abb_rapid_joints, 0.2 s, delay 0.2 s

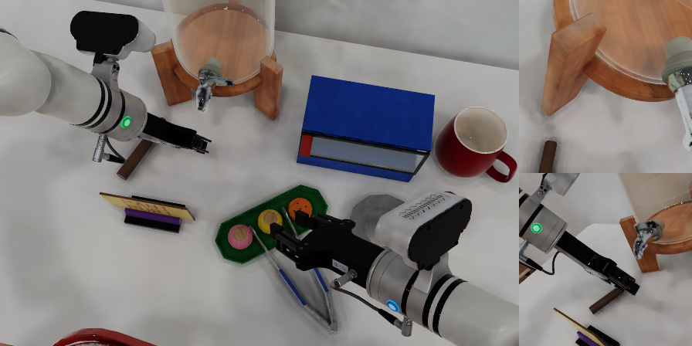R joints 14 79 -147 -108 -144 -9 214, 307 -45 142, 45 71 -54, 60 -69 -41, 36. L joints -58 -80 153 68 85 37 -204, 432 119 83, 25 -36 -90, -23 -92 31, 37. Camera 115 -27 754, 39 5 -92, 12 -99 0
T_ROB_R: MoveAbsJ [13.7,78.5,-146.6,-107.9,-143.7,-9.0,214.4], vmax, fine, tool0;
T_ROB_R: g_MoveTo 36.4;
T_ROB_L: MoveAbsJ [-57.8,-80.3,153.1,68.0,85.3,36.6,-204.1], vmax, fine, tool0;
T_ROB_L: g_MoveTo 36.9;

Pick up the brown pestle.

T_ROB_R: MoveAbsJ [9.1,83.0,-145.2,-103.9,-145.6,1.3,212.4], vmax, fine, tool0;
T_ROB_R: g_MoveTo 36.0;
T_ROB_L: MoveAbsJ [-61.9,-80.9,155.8,62.0,85.7,43.7,-198.3], vmax, fine, tool0;
T_ROB_L: g_MoveTo 37.6;
